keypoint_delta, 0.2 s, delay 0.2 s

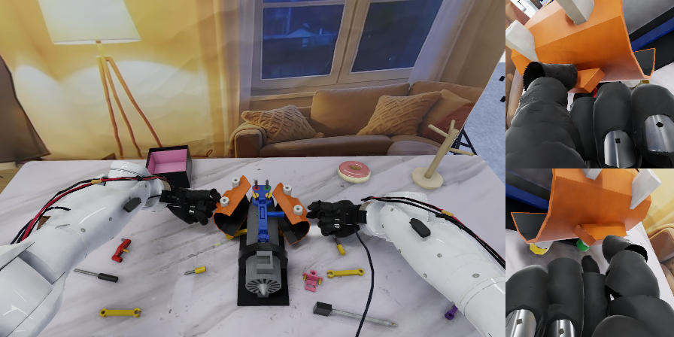R 140 625 474, -93 -3 37, 3 -100 1, 19, tips -53 -115 189, -42 -143 198, -50 -116 104, -25 -109 113, -14 -106 108. L -94 606 497, 97 0 25, 0 100 -1, 8, tips -13 127 204, -5 132 198, -23 116 122, -2 109 119, 11 106 111. Camera 703, -1 70 71, 100 2 0

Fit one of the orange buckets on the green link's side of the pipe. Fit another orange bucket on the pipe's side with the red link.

R509498498501503503502494502t501499500i500501499r500500500 L500500500500492500500508500t500500500i500500500
